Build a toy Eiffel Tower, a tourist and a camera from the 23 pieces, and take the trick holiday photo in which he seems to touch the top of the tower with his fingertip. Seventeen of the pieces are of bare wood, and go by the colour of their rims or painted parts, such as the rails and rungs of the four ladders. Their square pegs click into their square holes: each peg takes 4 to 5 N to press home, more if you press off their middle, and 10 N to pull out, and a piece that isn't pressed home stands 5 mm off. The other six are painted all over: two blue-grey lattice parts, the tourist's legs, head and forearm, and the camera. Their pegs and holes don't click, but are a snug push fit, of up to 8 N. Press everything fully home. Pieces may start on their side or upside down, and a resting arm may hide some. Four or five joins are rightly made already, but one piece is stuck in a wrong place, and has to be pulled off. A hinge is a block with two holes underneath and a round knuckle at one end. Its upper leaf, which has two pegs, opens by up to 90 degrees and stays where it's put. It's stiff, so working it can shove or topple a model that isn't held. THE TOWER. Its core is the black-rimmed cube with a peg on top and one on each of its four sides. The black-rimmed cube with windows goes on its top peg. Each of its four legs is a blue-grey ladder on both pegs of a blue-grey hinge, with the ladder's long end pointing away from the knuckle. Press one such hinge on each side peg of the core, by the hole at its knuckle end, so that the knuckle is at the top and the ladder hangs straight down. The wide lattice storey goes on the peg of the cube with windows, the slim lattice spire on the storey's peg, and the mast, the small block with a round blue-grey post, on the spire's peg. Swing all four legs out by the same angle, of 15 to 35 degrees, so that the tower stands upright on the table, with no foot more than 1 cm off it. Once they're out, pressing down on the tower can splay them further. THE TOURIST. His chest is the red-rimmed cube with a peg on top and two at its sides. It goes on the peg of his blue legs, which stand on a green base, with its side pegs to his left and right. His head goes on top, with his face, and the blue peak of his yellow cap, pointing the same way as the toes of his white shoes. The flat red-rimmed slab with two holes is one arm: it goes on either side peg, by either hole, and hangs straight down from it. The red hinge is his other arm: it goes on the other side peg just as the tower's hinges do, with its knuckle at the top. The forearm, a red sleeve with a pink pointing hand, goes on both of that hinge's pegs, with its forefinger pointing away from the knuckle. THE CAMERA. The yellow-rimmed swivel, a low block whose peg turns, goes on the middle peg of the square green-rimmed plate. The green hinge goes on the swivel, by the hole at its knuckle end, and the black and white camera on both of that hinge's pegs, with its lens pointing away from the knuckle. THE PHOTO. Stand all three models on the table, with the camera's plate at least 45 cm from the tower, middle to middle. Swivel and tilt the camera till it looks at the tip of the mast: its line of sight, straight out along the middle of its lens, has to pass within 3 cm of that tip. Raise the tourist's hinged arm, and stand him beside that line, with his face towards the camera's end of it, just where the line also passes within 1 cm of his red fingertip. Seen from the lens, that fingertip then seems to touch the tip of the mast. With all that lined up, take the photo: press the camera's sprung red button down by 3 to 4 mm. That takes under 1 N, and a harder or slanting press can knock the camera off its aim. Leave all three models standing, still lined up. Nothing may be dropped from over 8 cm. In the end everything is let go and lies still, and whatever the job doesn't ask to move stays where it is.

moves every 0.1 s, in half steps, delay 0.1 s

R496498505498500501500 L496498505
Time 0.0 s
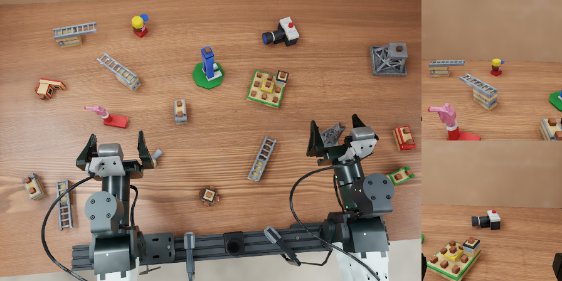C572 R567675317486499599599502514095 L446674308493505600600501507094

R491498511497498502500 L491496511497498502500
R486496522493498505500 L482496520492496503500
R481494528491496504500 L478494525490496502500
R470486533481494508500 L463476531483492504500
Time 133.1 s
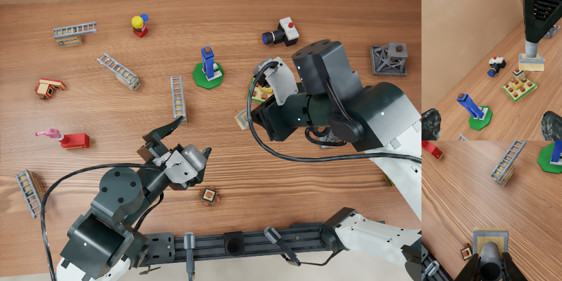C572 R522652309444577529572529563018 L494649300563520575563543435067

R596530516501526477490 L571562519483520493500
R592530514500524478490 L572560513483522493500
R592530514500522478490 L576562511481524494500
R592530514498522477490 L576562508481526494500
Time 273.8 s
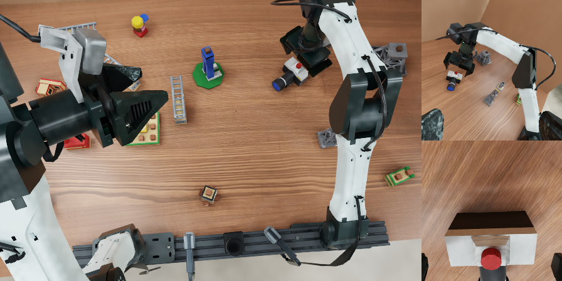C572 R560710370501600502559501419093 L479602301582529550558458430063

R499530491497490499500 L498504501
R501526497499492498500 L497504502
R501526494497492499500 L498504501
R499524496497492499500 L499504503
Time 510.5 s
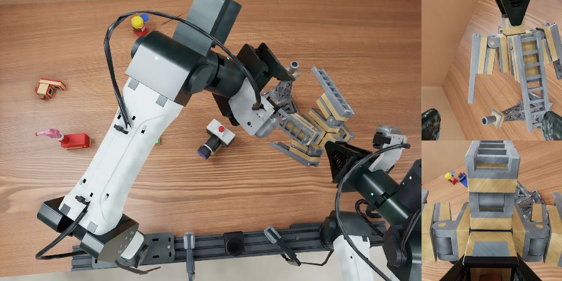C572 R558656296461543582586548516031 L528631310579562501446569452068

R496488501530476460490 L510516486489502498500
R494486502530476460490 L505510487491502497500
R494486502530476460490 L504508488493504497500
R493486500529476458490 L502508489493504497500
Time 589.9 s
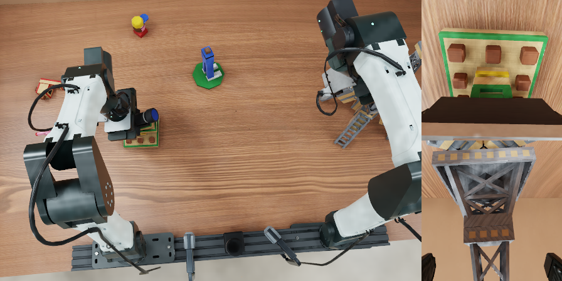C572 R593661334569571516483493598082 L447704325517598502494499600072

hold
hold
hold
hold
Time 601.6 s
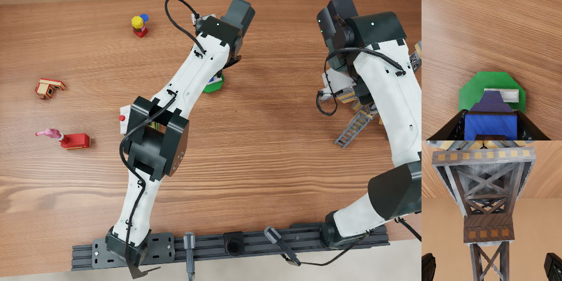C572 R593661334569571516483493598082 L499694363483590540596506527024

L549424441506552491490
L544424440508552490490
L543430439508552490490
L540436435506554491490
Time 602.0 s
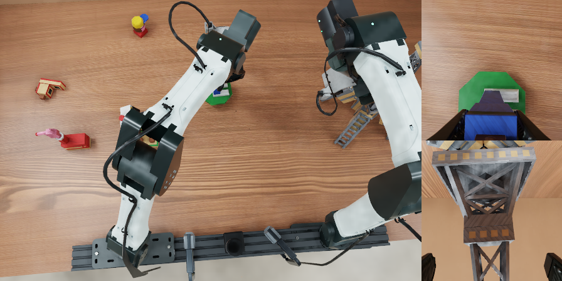C572 R593661334569571516483493598082 L503691354493591540600505507024

L541440433508554490490
L540442431506556488490
L538444428509556489490
L536446429509556489490
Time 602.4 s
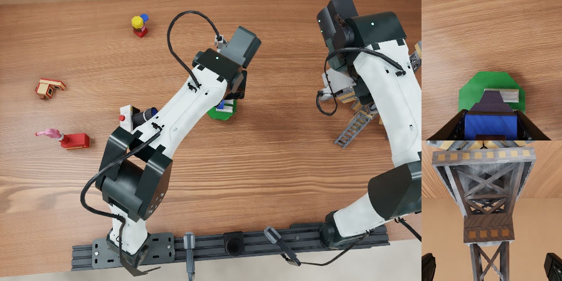C572 R593661334569571516483493598082 L507690341506592538598503479024

L534450426509556489490
L531454425511556488490
L530458423513556486490
L529460422513556486490
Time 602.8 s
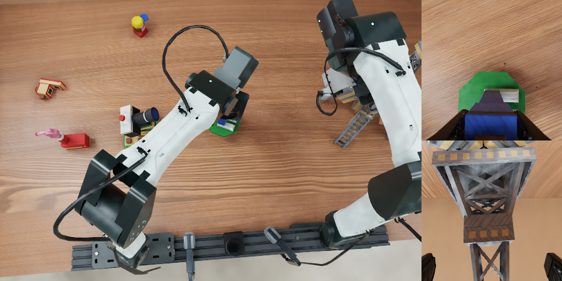C572 R593661334569571516483493598082 L508689330515592536591502458024

L527464423513556486490
L524468422513556486490
L522472424514554485490
L521474422514556485490
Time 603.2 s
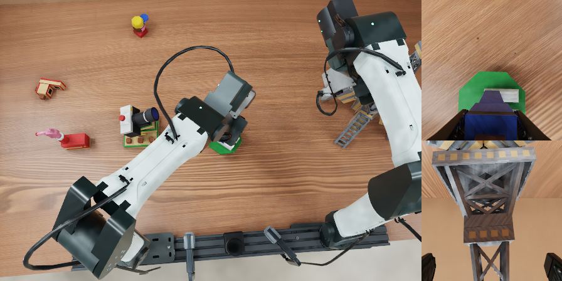C572 R593661334569571516483493598082 L509691317526591532577501437024

L520486430514550485490
L520494445513544486490
L519492460511534488490
L518494477508522487490
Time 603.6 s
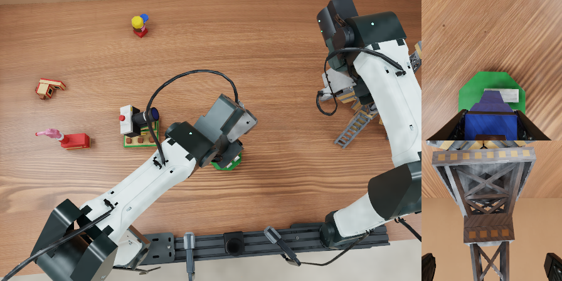C572 R593661334569571516483493598082 L509695307533590528563501422024

L520492491510514486490
L519492496508510487490
L517490496506508488490
L518486497505508489490
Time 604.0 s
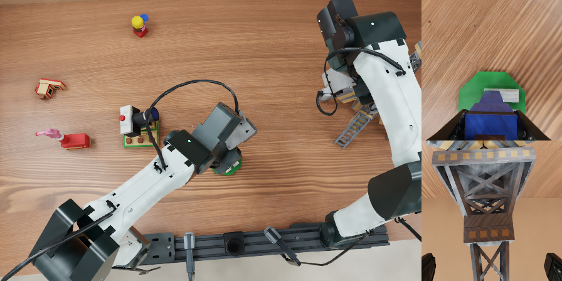C572 R593661334569571516483493598082 L510698307536589529561501421024

L514492495503508491490
L513498494504506492490
L511496495503506493490
L509498492501506494490
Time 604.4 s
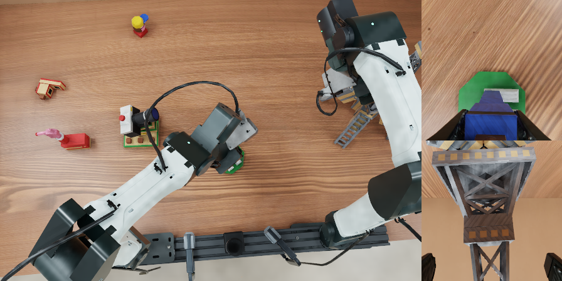C572 R593661334569571516483493598082 L511698307538587530560501420024

L507502493499506496490
L506502491499506496490
L506504491501506497490
L505504489
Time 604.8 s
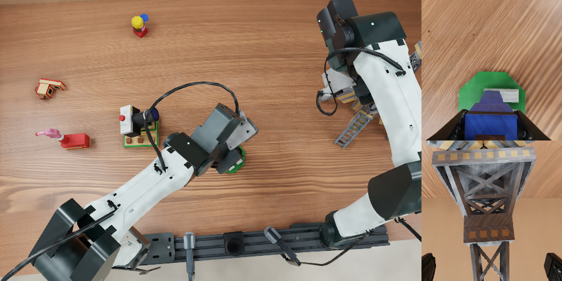C572 R593661334569571516483493598082 L511698307539587531560501420024

L505504489
L503504491
L503504491
L503504491
L503504491
L503504491
L503504491
L503504491
L503504491
L503504491
L503504491
L503504491
L503504491497504499537
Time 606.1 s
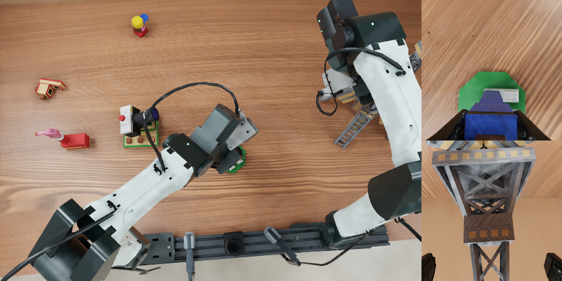C572 R593661334569571516483493598082 L511699307540587531560501420030

L503504491497504499537
L505498494499504498523
L509486499502504496500
L510486498502504496500
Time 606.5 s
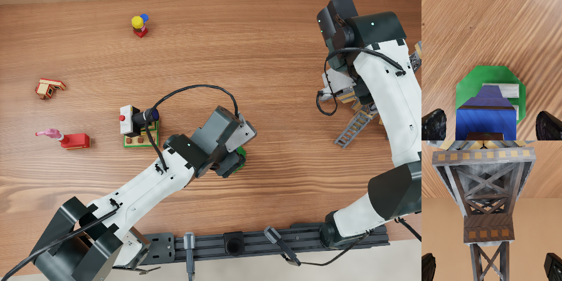C572 R593661334569571516483493598082 L510701306538588529560501420059

L510486498502504496500
L501458504505502494500
L492430513509498492500
L486402507512498489500
L487376509516498484500
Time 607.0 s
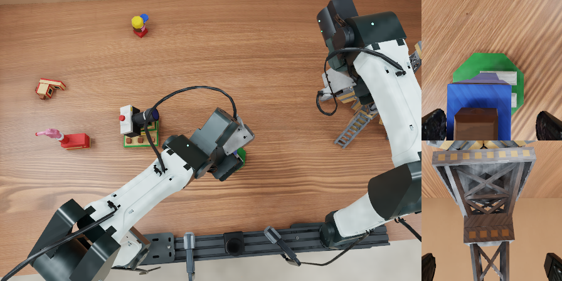C572 R593661334569571516483493598082 L507699303535590526560500420059

L474356508517488486500
L459350511515476490500
L446352518512464489500
L438362526511454488500
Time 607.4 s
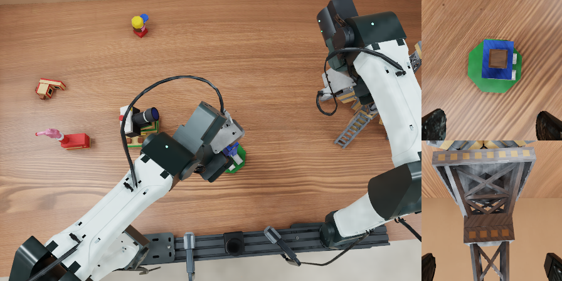C572 R593661334569571516483493598082 L497680301531590529568500427059

L432384528508450490500
L430398529506448491500
L431418531504450492500
L431430533504450492500
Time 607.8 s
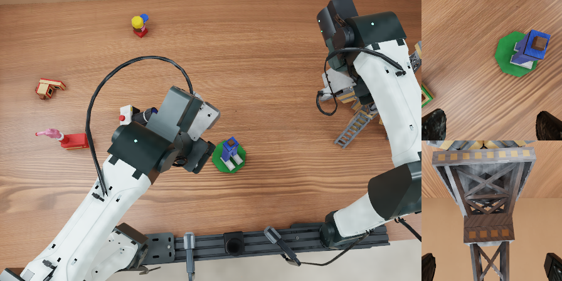C572 R593661334569571516483493598082 L485671303523592532585498447059

L432440535502450492500
L432442535503450493500
L433448537503452493496
L430452536503452493500
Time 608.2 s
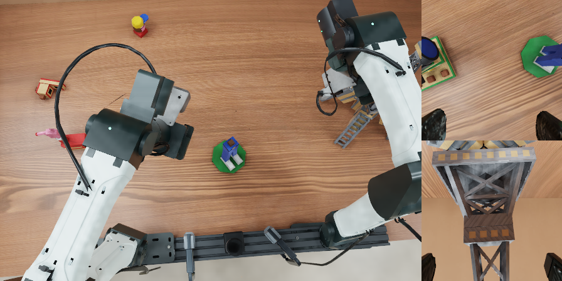C572 R593661334569571516483493598082 L474667307516593532594495467058

L427456538504452495500
L430458539504452495500
L426462541505450497500
L423464544506448498500
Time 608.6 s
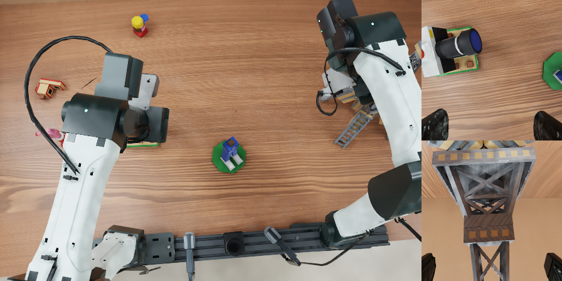C572 R593661334569571516483493598082 L461665313507595530600494496056

L420468543506448498500
L419472541504448499500
L419476544504448499500
L418478547506448501500
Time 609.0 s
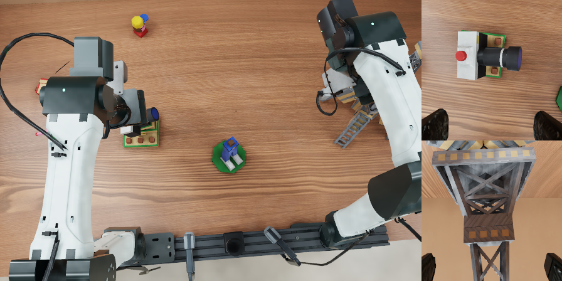C572 R593661334569571516483493598082 L450666318501596528598494519056

L417482548506448501495
L417484548507448503495
L440480537509460503500
L440482539511462505500
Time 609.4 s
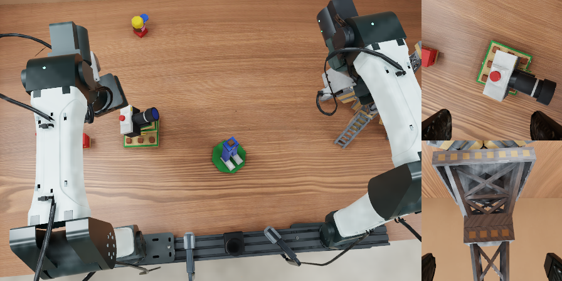C572 R593661334569571516483493598082 L438669323494597523591496542052

L433482547512458504500
L439482542512464504500
L436490542508462504500
L433490547509458506500
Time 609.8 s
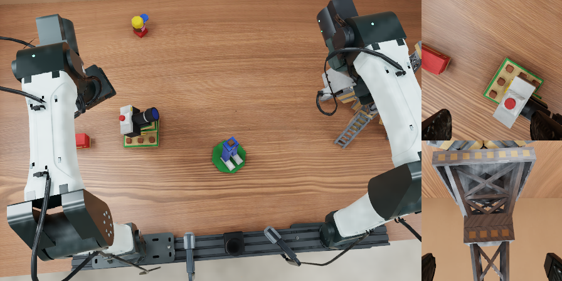C572 R593661334569571516483493598082 L430672328491597520583496556052

L439486545511462505500
L435494543509460506500
L429494549512458506500
L434492546512462506500
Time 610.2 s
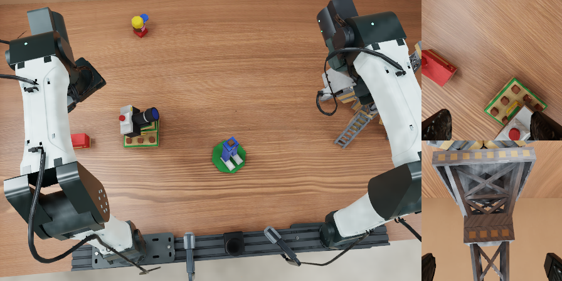C572 R593661334569571516483493598082 L420677335486598516570498571052

L434500546509460506500
L430500551509460506500
L432500549510462508500
L431506548508460509500
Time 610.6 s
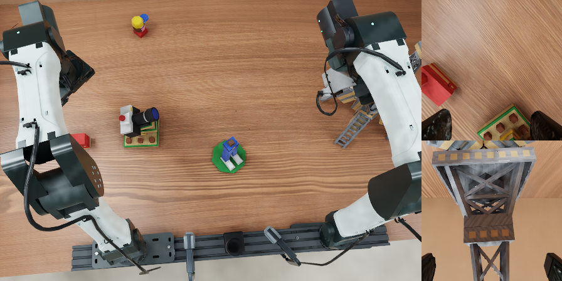C572 R593661334569571516483493598082 L412683341483598512557500582052

L430508551508460509500
L430508553510460508500
L430518551508460509495
L430520551508460509495
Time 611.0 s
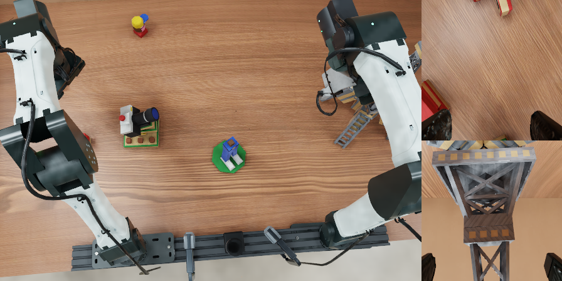C572 R593661334569571516483493598082 L404690348480598508543501590048

L430524551508460509500
L434528548508462509500
L442528543507466507500
L451522539507472507500
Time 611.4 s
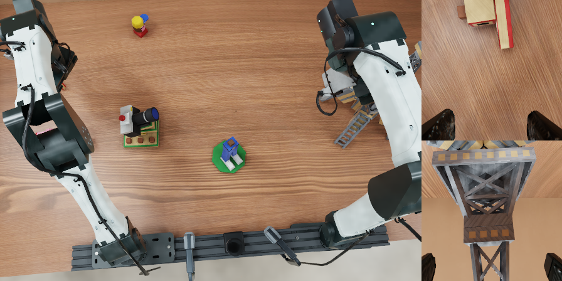C572 R593661334569571516483493598082 L397699354479598504530502595047

L460508530507478507500
L464502522507482507500
L466498518508486509500
L468498517508488509500
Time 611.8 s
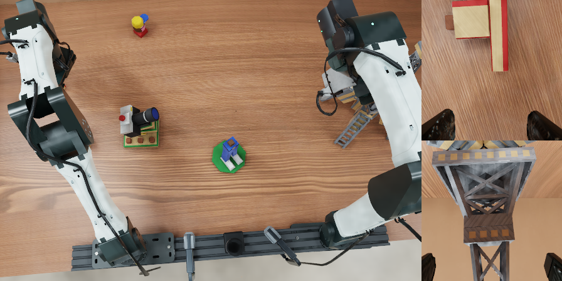C572 R593661334569571516483493598082 L394705357478598502523503597047

L468498517508488509500
L470498516507490507500
L470492516507490507500
L470488516508492509500
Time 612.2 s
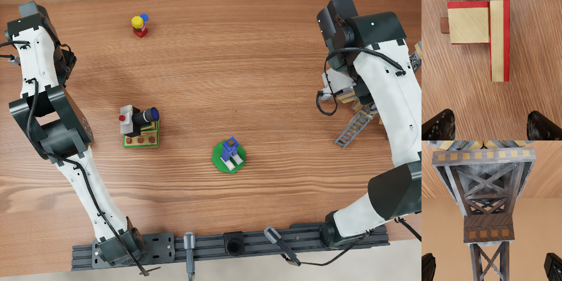C572 R593661334569571516483493598082 L393709357478598501521504598047

L471488515510492508500
L473492514508494509500
L477492509507494507500
L479492505503494505500
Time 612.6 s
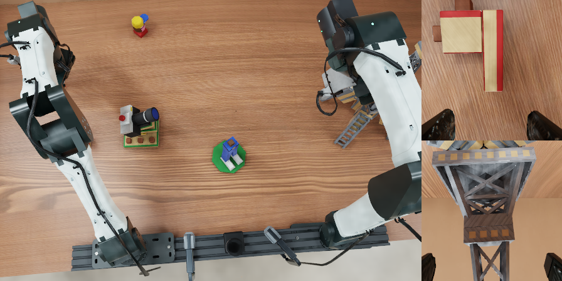C572 R593661334569571516483493598082 L392709359477597504521501598047

L481492501502494503500
L481490501503494505500
L481486504505494507500
L481484504505494507500
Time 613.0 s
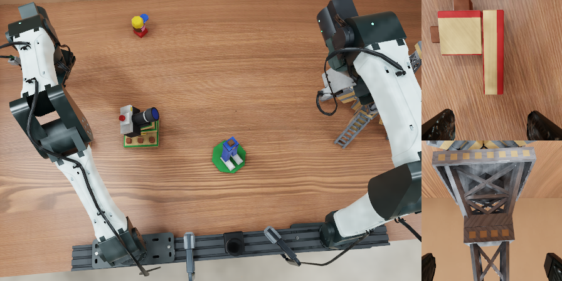C572 R593661334569571516483493598082 L392710359477597503521502598047

L481484504505494507500
L482484505506494505500
L482484505506494505500
L482484503505494504500
L482484503503494505500
L482484503503494505500
L483484504505494504500
L483484504506494505500
L483484504505494504500
L483490504505494504500
